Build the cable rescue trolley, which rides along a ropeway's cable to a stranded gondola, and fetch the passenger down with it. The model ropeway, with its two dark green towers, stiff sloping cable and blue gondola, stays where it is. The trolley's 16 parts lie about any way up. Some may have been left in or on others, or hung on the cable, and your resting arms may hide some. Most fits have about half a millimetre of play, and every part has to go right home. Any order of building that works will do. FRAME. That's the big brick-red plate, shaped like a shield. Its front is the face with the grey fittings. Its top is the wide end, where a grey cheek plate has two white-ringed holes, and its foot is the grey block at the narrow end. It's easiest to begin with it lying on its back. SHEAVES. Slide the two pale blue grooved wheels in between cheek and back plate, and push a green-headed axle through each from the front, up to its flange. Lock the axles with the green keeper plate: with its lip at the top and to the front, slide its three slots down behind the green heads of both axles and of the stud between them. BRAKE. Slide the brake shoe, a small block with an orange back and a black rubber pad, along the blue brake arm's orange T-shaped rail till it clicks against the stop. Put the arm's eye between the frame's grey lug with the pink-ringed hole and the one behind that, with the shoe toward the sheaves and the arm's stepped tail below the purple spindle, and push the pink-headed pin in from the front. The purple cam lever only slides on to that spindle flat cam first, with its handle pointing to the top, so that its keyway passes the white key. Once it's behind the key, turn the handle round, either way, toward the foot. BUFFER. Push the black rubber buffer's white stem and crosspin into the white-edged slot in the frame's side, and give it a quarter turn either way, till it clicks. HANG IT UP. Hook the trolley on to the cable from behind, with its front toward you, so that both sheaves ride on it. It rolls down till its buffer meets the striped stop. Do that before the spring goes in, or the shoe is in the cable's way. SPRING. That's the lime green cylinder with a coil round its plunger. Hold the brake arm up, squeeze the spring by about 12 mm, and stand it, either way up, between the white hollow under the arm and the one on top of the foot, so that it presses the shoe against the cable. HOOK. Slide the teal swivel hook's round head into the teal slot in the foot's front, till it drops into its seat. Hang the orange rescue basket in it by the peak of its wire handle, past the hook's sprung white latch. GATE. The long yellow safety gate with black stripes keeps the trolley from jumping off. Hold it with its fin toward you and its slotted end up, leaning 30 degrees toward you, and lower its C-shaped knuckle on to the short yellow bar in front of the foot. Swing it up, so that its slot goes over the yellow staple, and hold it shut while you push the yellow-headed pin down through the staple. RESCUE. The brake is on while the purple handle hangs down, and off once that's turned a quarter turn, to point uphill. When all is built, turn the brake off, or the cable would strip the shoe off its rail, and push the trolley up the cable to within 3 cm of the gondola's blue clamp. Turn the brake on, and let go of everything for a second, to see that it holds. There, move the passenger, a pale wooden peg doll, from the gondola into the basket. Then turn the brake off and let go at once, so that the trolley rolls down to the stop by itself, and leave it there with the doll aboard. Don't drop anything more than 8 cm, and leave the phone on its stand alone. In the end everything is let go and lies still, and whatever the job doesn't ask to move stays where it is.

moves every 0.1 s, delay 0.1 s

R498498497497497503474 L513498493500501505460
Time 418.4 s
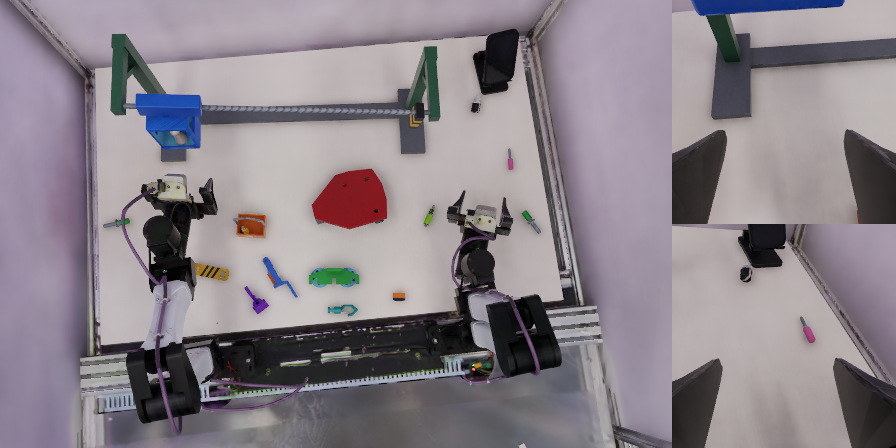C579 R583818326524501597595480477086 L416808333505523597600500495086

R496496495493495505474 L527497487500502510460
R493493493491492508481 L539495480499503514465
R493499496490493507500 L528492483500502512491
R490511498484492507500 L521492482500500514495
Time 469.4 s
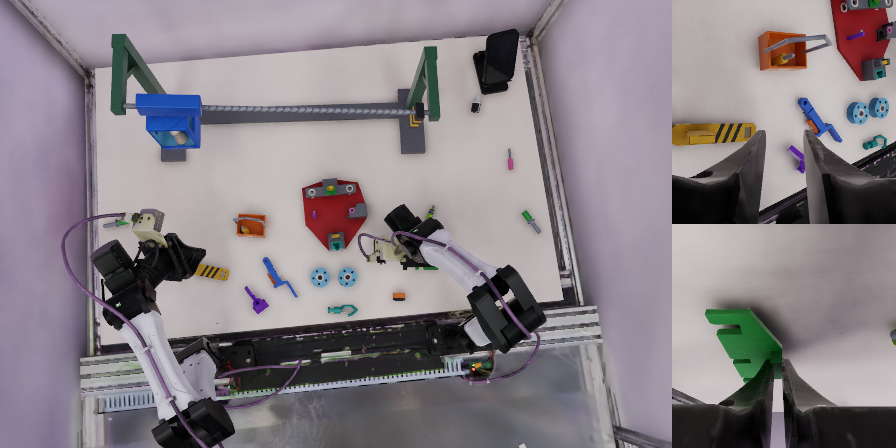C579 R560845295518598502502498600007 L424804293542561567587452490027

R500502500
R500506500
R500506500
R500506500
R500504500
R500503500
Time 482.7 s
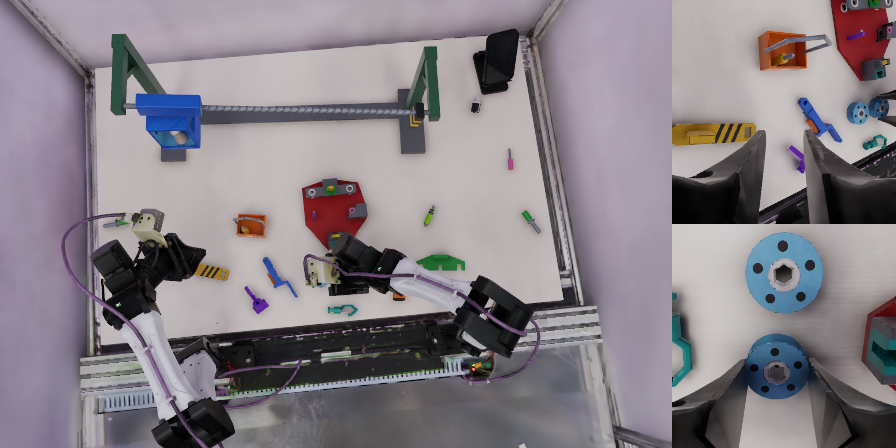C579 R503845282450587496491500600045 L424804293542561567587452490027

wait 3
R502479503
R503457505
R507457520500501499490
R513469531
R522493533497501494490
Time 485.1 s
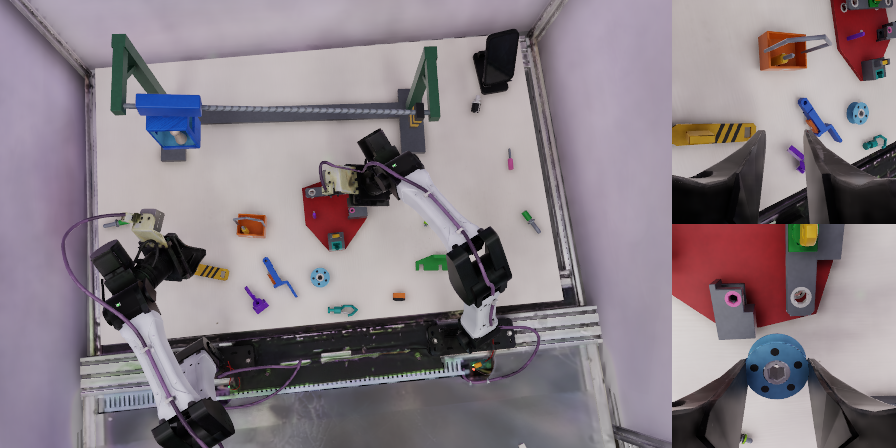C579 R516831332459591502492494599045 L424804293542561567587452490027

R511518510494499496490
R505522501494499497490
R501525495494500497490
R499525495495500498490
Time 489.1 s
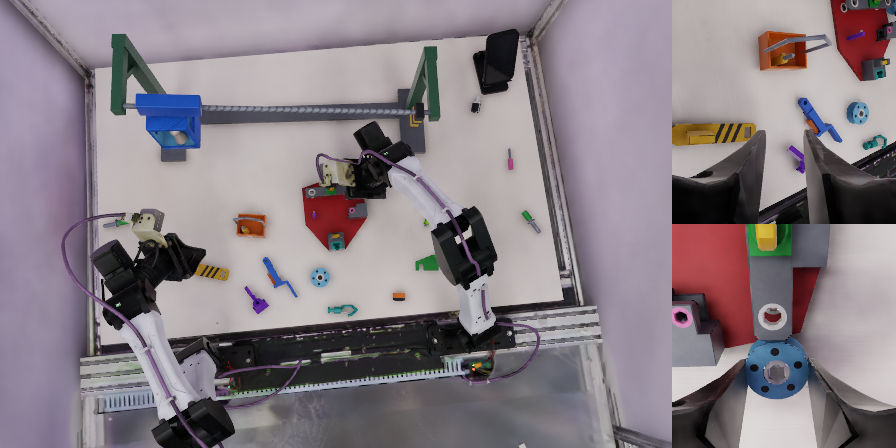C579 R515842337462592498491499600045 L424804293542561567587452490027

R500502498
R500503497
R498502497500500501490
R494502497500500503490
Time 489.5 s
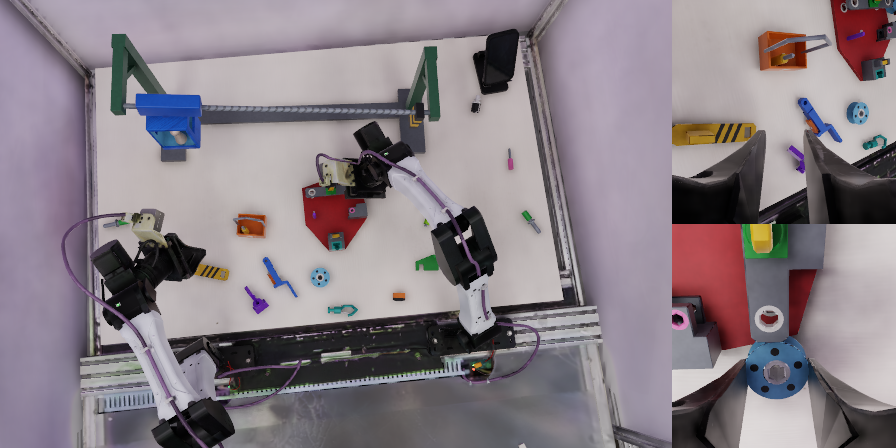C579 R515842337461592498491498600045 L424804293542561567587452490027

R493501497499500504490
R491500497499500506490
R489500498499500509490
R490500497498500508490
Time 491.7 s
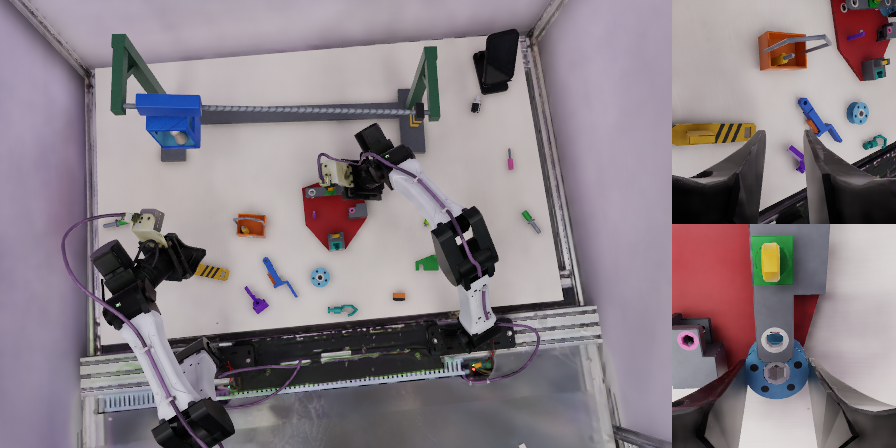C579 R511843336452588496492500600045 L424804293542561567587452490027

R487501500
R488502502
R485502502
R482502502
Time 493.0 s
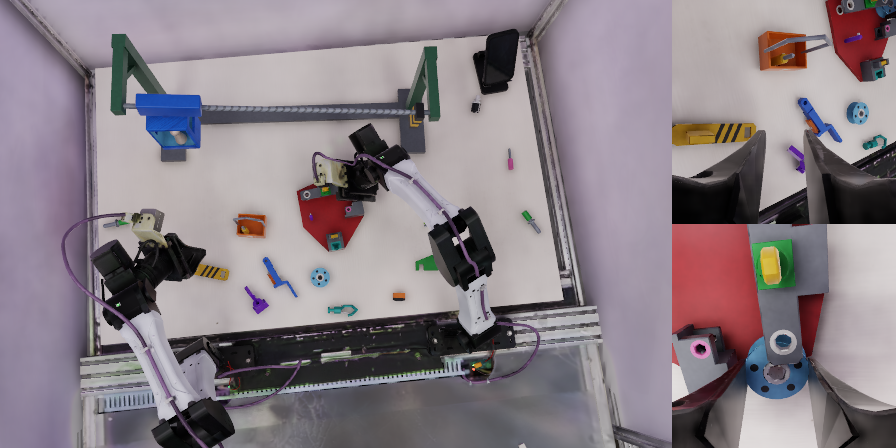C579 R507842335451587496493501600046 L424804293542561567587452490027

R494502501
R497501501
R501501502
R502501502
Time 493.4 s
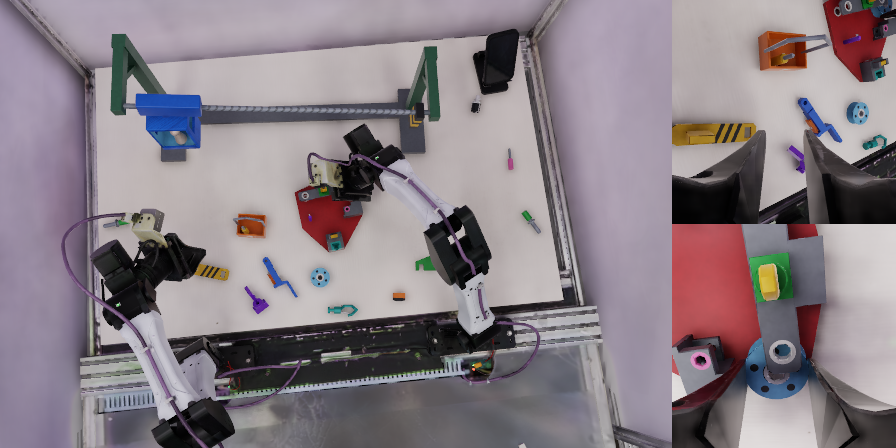C579 R505843335451587495492501600046 L424804293542561567587452490027

R502501502
R502501501
R502501501
R502501501
R502501501
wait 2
R498500500
R495500500
R493500501
R492500501
R494500499
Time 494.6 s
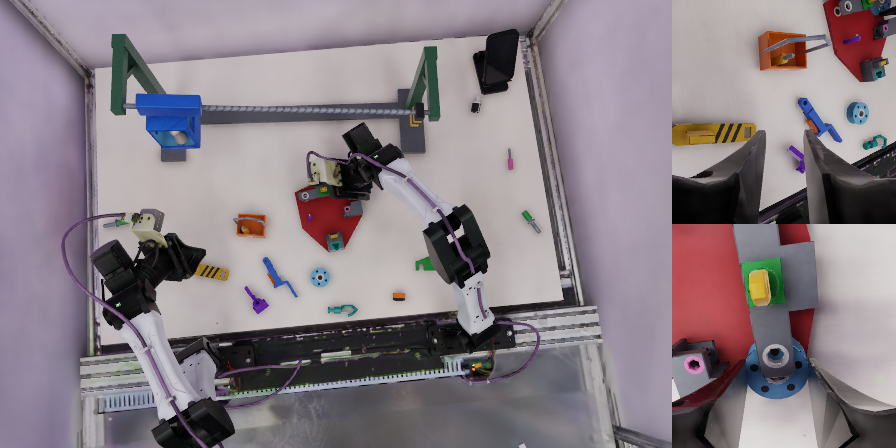C579 R504843337450586496492500600046 L424804293542561567587452490027

R496500497
R497500495
R498500496
R498500496
R498500496
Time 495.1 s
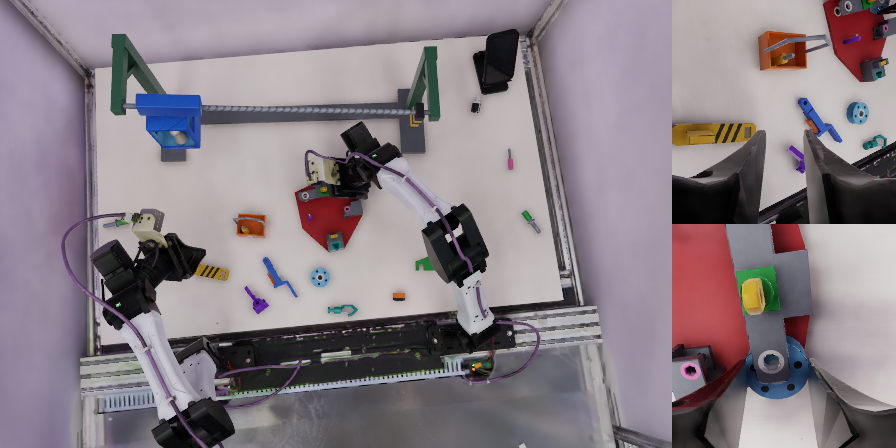C579 R503843337450586496492500600046 L424804293542561567587452490027

R500500497
hold
R502500500
R502500500
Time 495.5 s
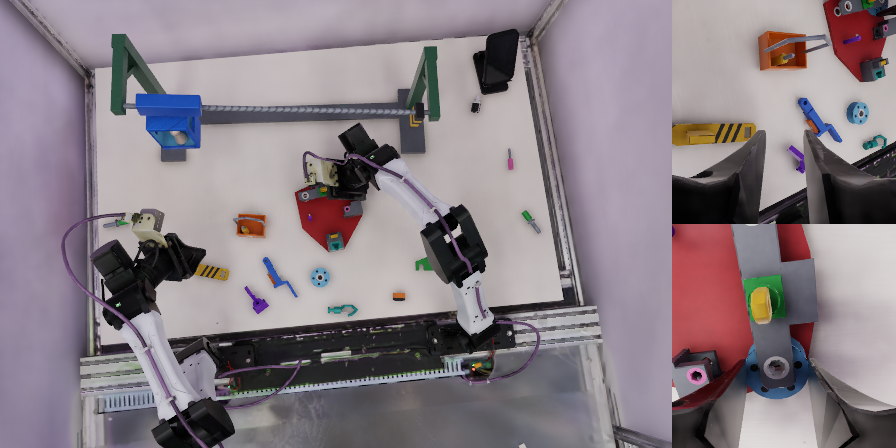C579 R502843336450586495492501600046 L424804293542561567587452490027

R502500500
R502500501
hold
hold
hold
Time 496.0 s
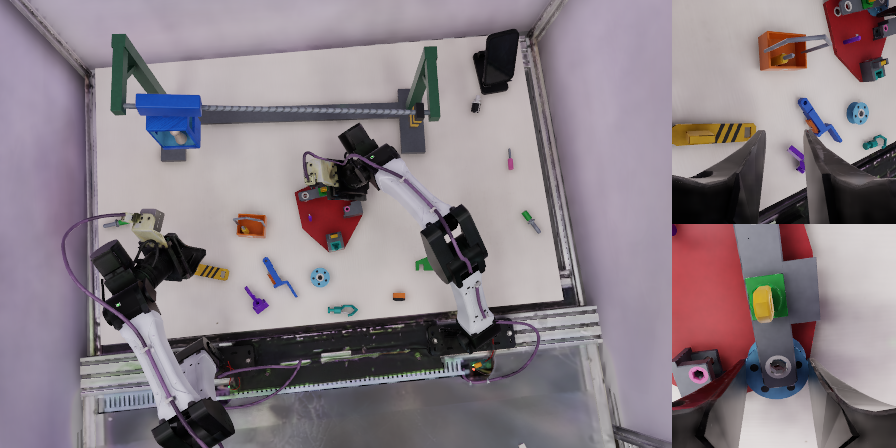C579 R502843335450587495492501600046 L424804293542561567587452490027

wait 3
R498500502
R496500502
R496501501
R496500500
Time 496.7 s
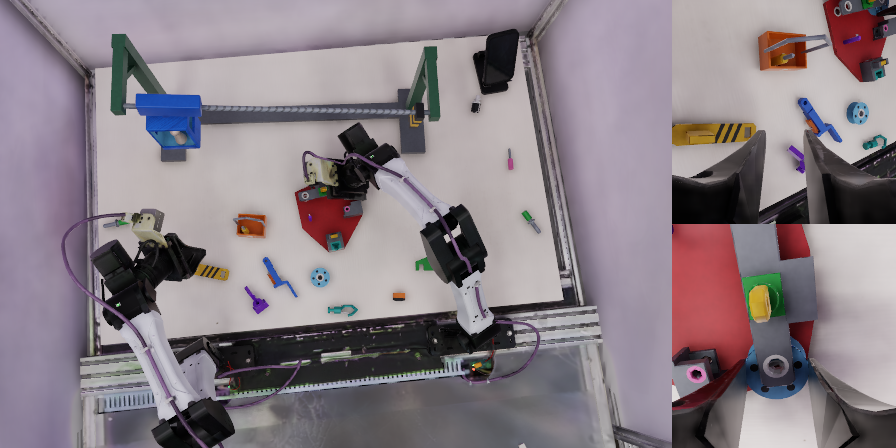C579 R502843336451587495492501600046 L424804293542561567587452490027

R497501499
R497500499
R497501499
R497500499
R497500498
R497501499
R498501499
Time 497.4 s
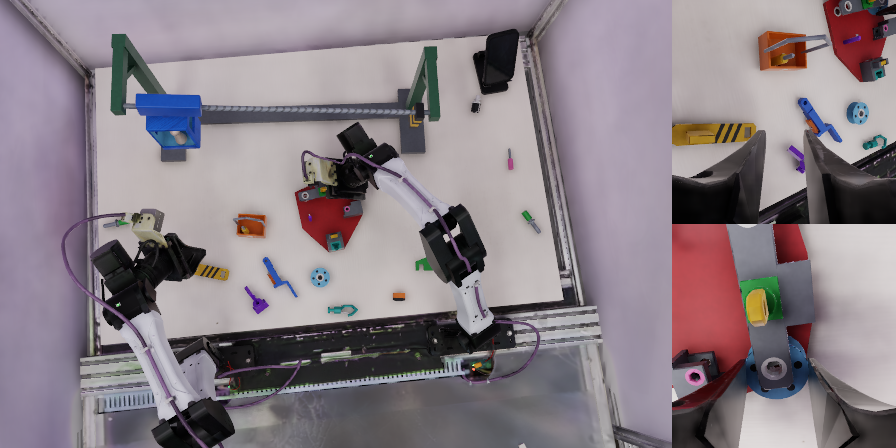C579 R501843336451587495492501600046 L424804293542561567587452490027

hold
hold
hold
hold
R499500501
R498500501
R498500501
R498500500
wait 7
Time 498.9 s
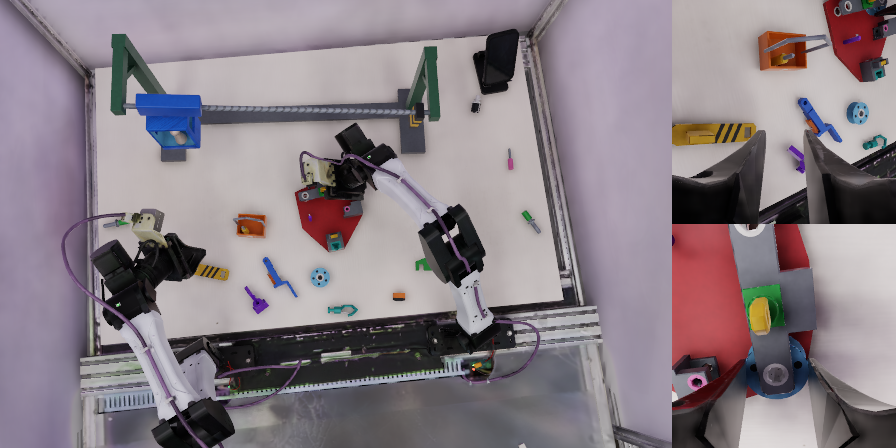C579 R500843336450587495492501600046 L424804293542561567587452490027

hold
R500500500
R499500500
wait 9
R501500500500500500490
hold
R501500500500500500514
R501500500500500500512
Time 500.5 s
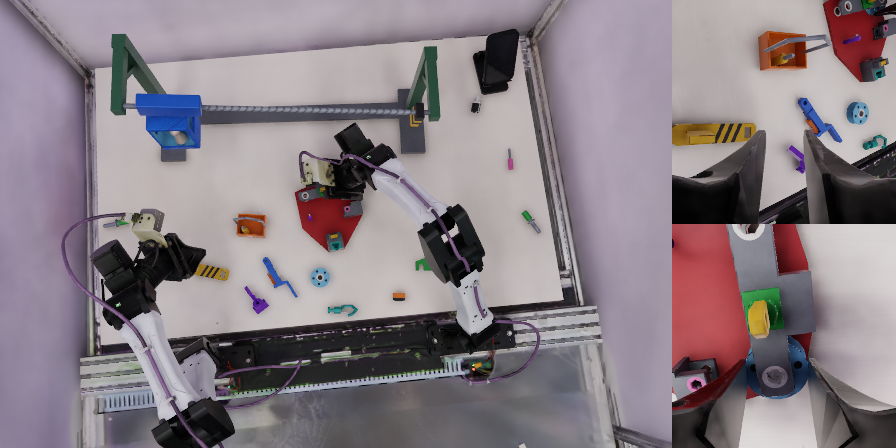C579 R500843336450587495492501600046 L424804293542561567587452490027

R501500500500500500510
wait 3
R511498501
R522496502
R534478503
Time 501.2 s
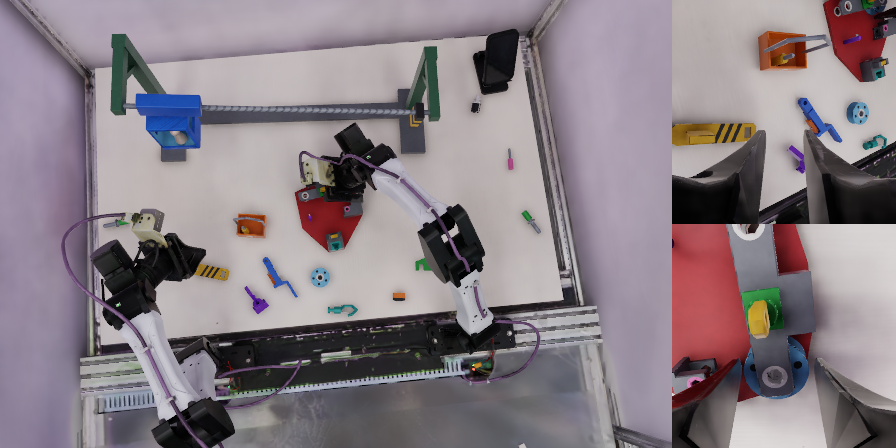C579 R500843336450587495492501600057 L424804293542561567587452490027

R544460501
R534457500
R518462497502498502500
R504475495502497503500
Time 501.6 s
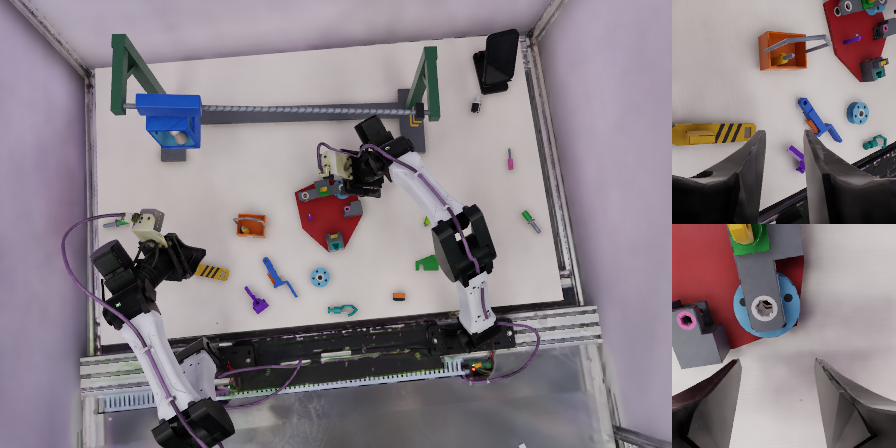C579 R512838339452588496496502600057 L424804293542561567587452490027

R498486493500496502500
R498488494500496502500
R497488494501497502500
R496488496501497503500
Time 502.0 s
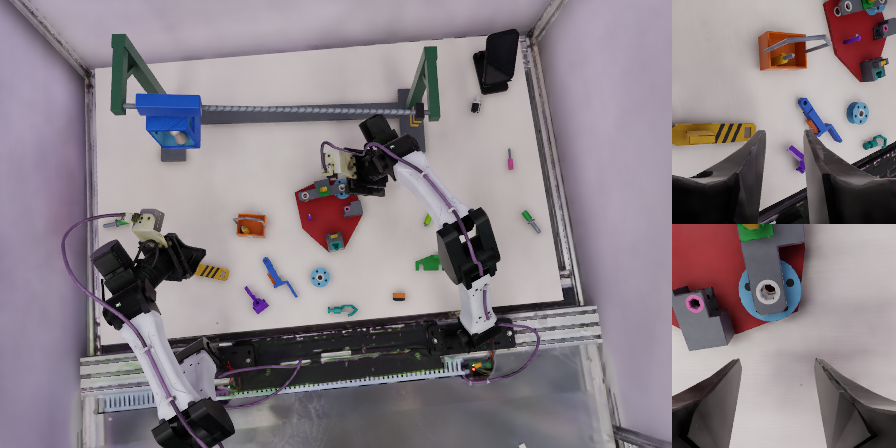C579 R513836338453588496495502600057 L424804293542561567587452490027

R496488498502498503500
R497491499501499503500
R499495500
hold
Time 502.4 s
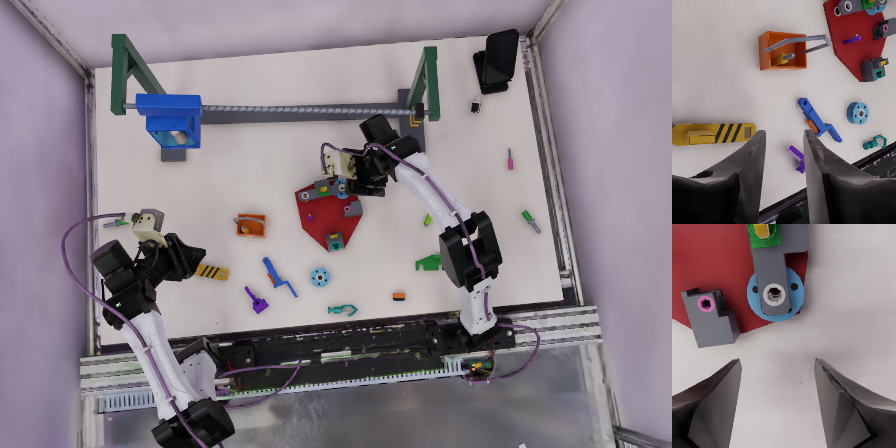C579 R512833337451587496492500600057 L424804293542561567587452490027

R501503500
R501503500
R501503500
R501503500
R501503500
R501503500
R501503500
R501503500
R501503500
R501503500
R501503500
R501503500
R501502500
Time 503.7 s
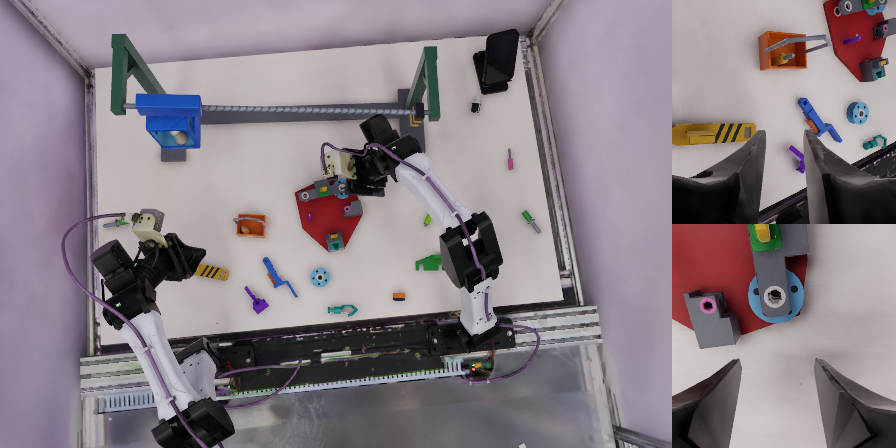C579 R512832337450586496492500600057 L424804293542561567587452490027

hold
hold
L513506497501504502540
L526512494502507505540
L538519491503510508530
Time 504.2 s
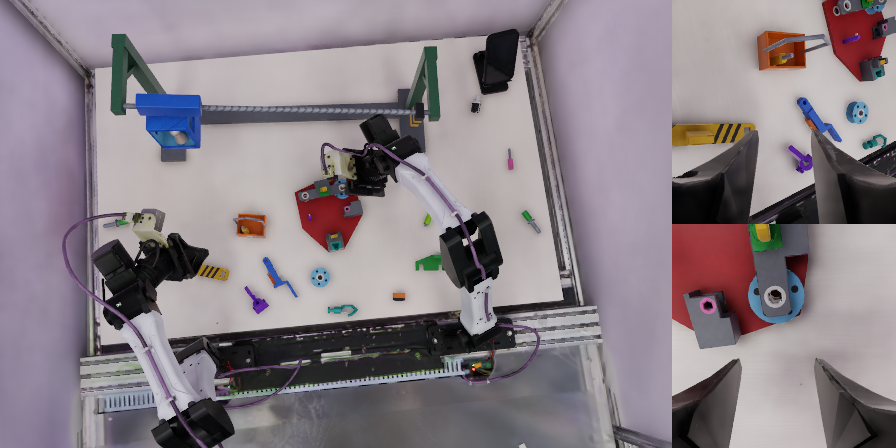C579 R512832337450586496492500600057 L426804292543561566587452488052

L528515493503507507500
L524514496504505508500
L523516499505504509500
L531522496505506510500
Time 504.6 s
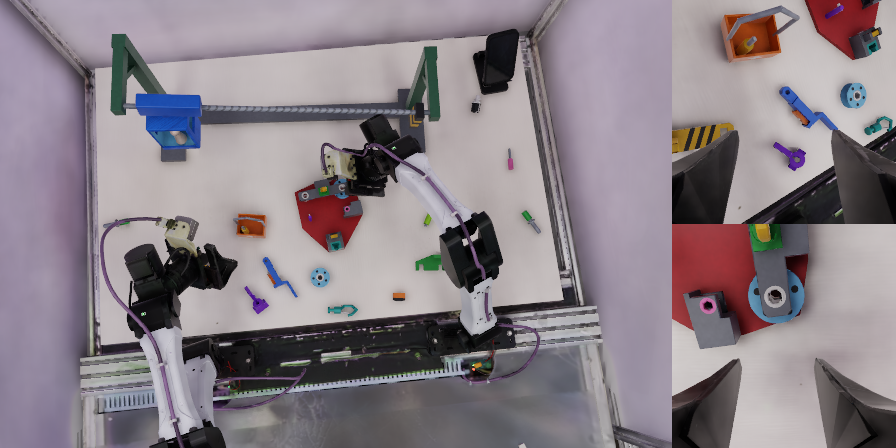C579 R512832337450586496492500600057 L438809288548562562587458475068

L522516498504503508500
L519513502505501508500
L521514504506500508500
L530520500506503510500
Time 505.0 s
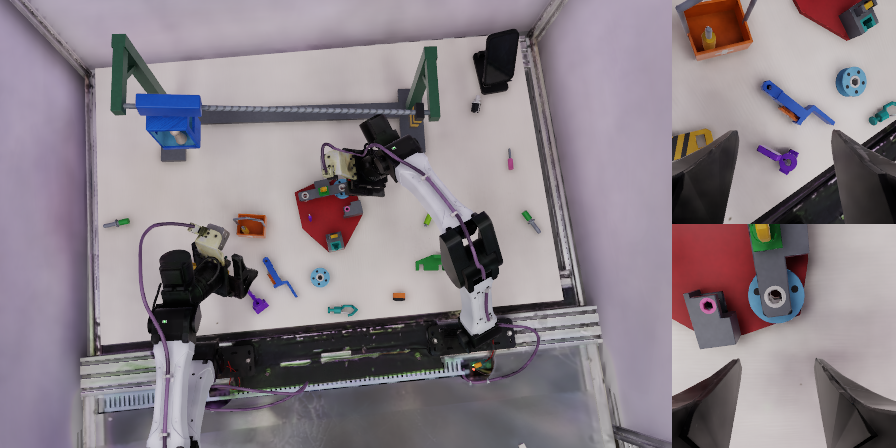C579 R512832337450586496492500600057 L449815285550565558587466464068

L522514502506501508500
L519512506507499507500
L521512508508499507500
L530517504508502509500
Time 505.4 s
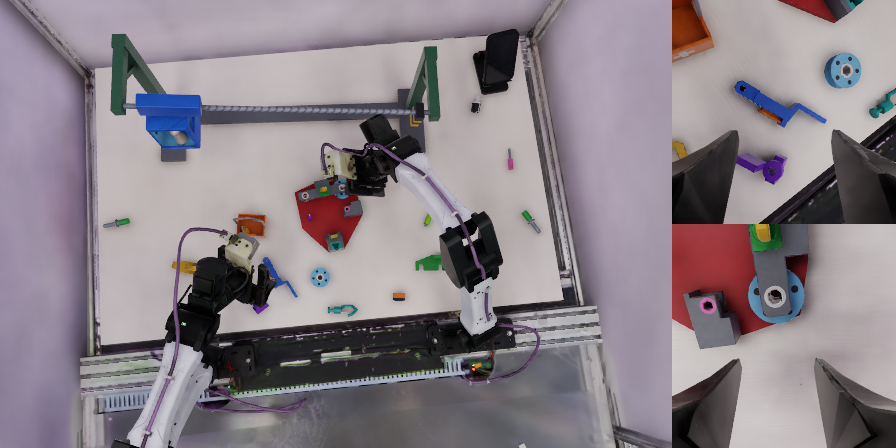C579 R512832337450586496492500600057 L458819282550567555585473455068

L524513505506501507500
L522512508507499507500
L524513509508498507500
L531514505509501507500
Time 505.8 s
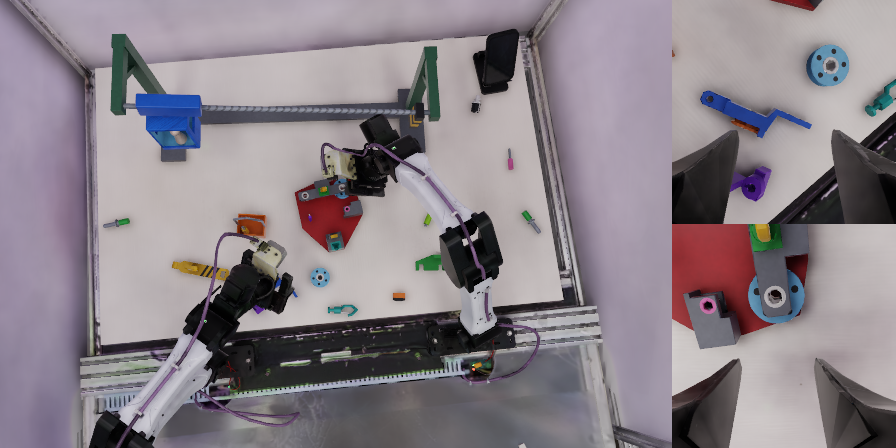C579 R512832337450586496492500600057 L468825279549570552582482446068

L526511505508501505500
L520509509508498504500
L517505510509498502500
L518506508508499503500
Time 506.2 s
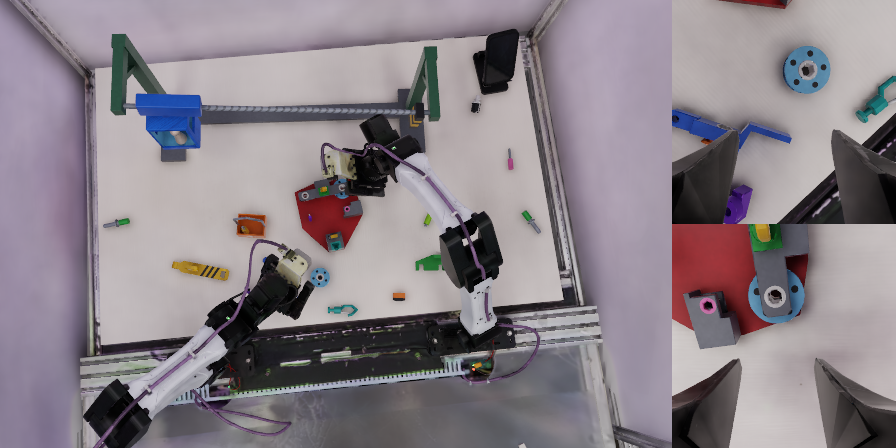C579 R512832337450586496492500600057 L477830277548572550579489440068

L517504507507499502500
L514503508507498501500
L512499509506498500500
L512497509506498499500
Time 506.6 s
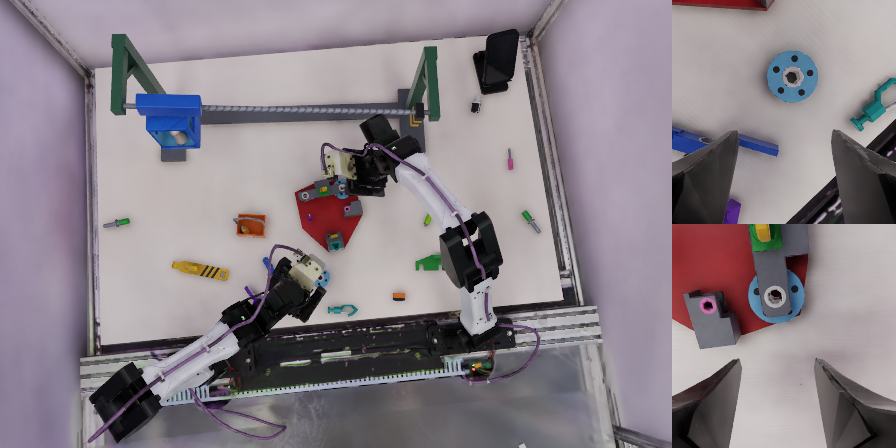C579 R512832337450586496492500600057 L481833276547573550577494436068

L511497508506498500500
L512496508506498500500
L513495508506498499500
L511493510506497498500
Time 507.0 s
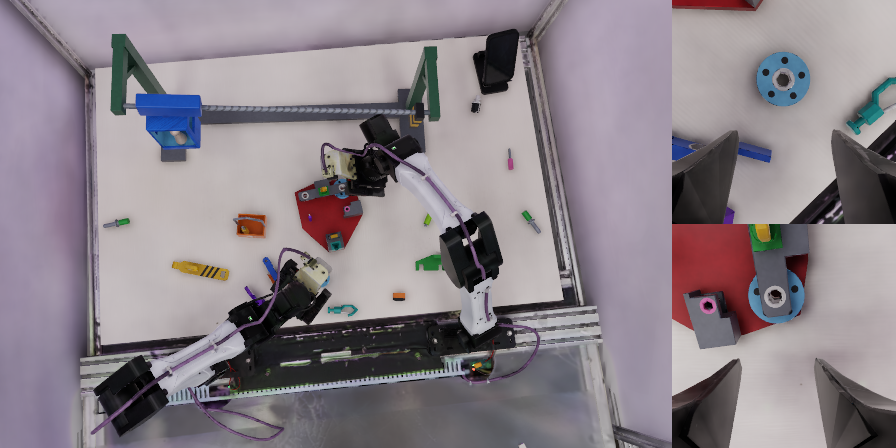C579 R512832337450587496492500600057 L482835275546574549576496435068

L510490511506497497500
L508488512506497497500
L507488511505497497500
L507489511505497497500
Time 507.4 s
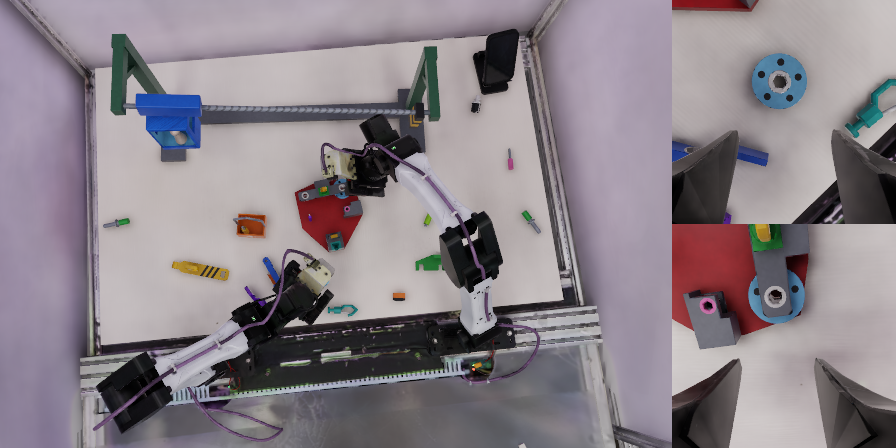C579 R512833337450587496492501600057 L483836275546574550576497435068

L507489511505497497500
L506491509504497497500
L504494506503498498500
L502497503
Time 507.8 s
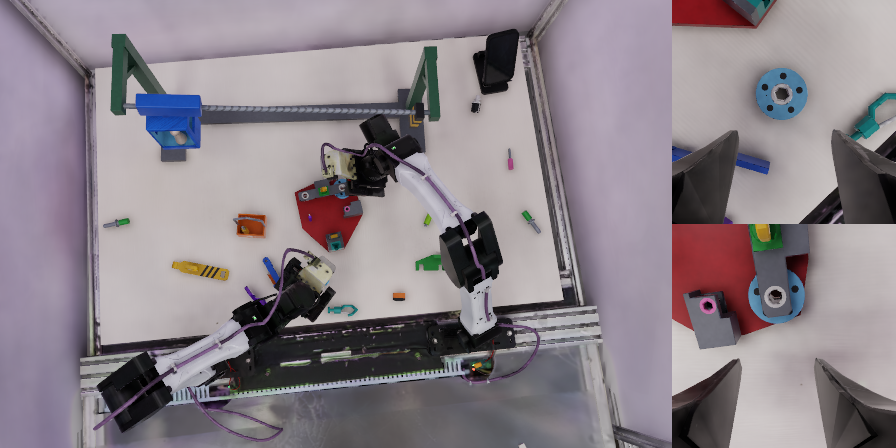C579 R512833337450587496492501600057 L485833277547571553577497436068

hold
hold
hold
hold
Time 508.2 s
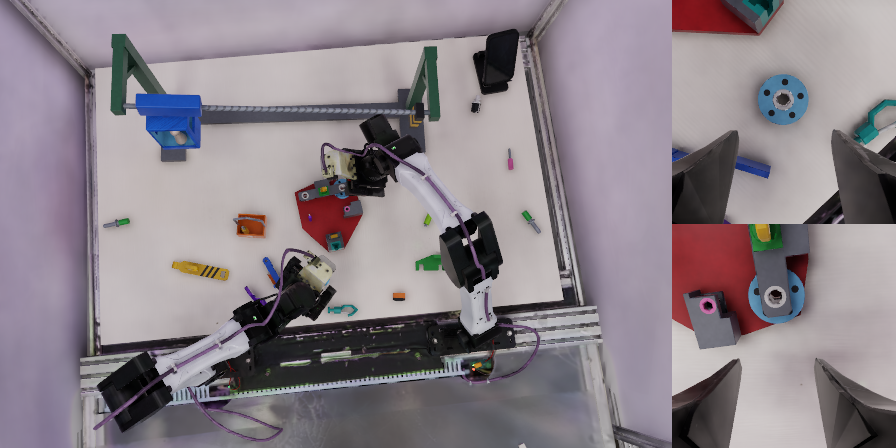C579 R512833337450587496492501600057 L485833278546570554577498437068

L503510504500500501493
L505517508500500501493
L507521511500500501494
L505518511
L505513509
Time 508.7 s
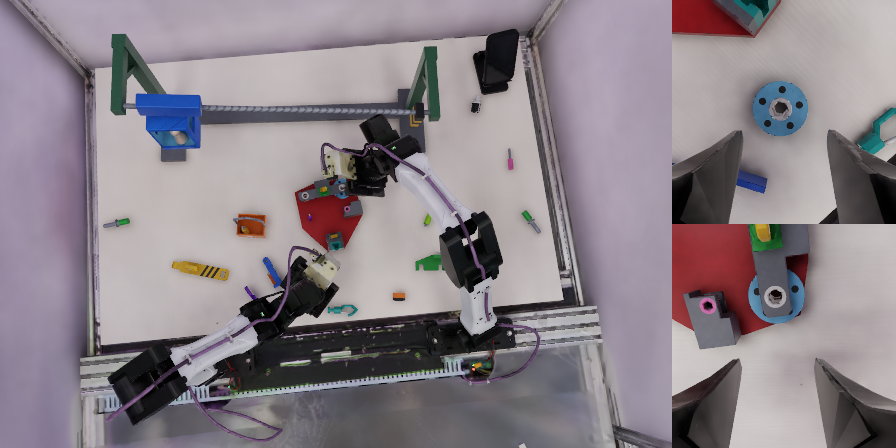C579 R512833337450587496492501600057 L488838279545572554578498437061

L503511509
L501512506
L499513505
L498512503
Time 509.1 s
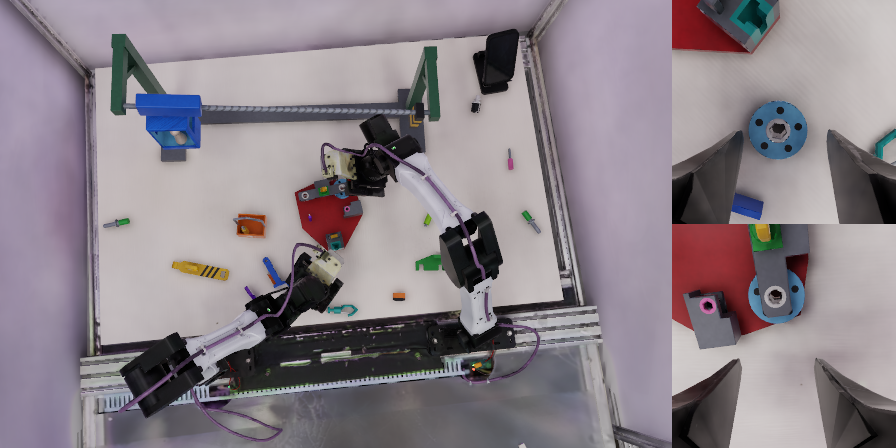C579 R512833337450587496492501600057 L490840282546570555578498438061

L497512503
L497513502
L496512501
L495510500
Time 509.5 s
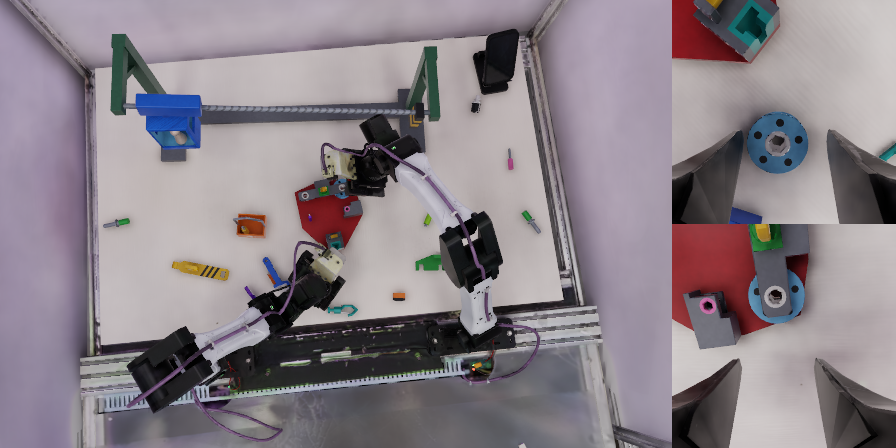C579 R512833337450587496492501600057 L491842283546569555578498438061

L494508499
L493507498
L493507497499502502500
L492508497499502503500
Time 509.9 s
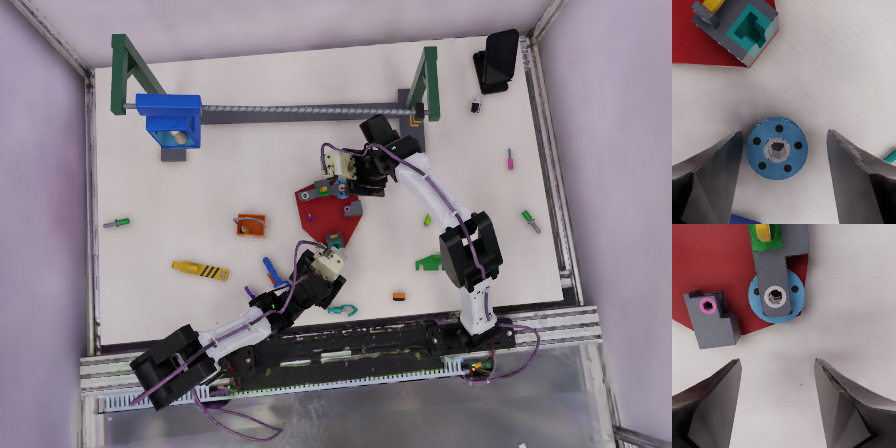C579 R512833337450587496492501600057 L492842284547569556578497438061

L492508497499501503500
L493507497
L496504497
L498502499
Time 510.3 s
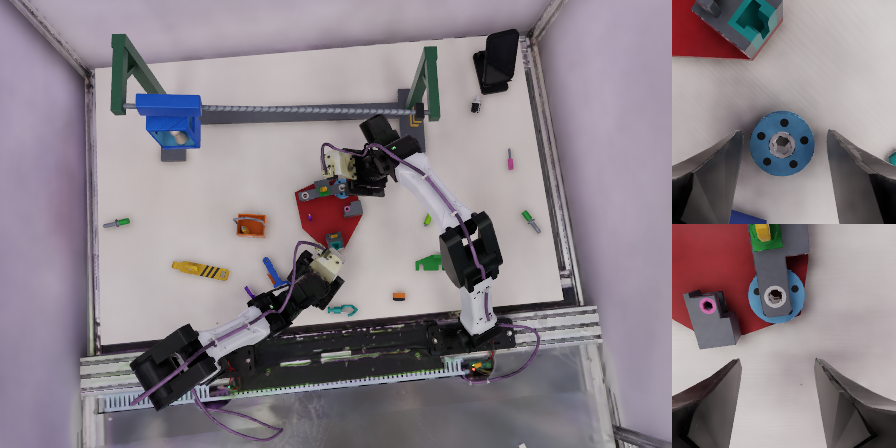C579 R512833337450587496492501600057 L490844283546570555578499437061

hold
hold
hold
L499501499499500500460
L499501499500500500460
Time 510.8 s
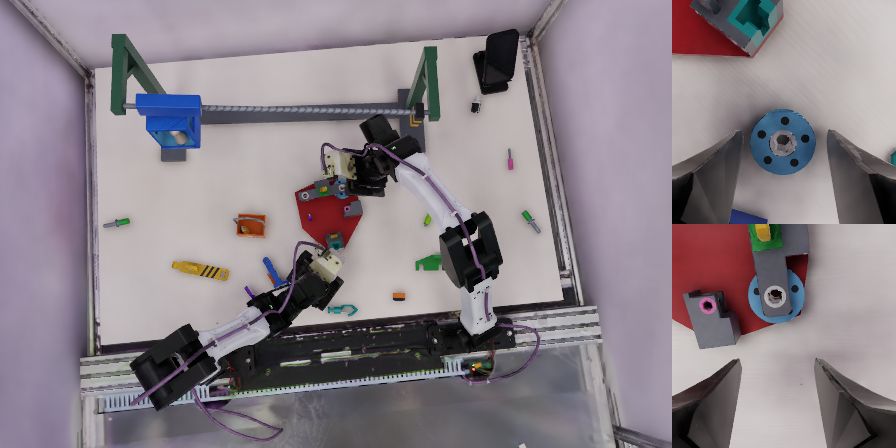C579 R512833337450587496492501600057 L490844283546570555577499437050

L499501499500500500460
L500500500500500500460
L499501499500500500460
L499500499500500500460
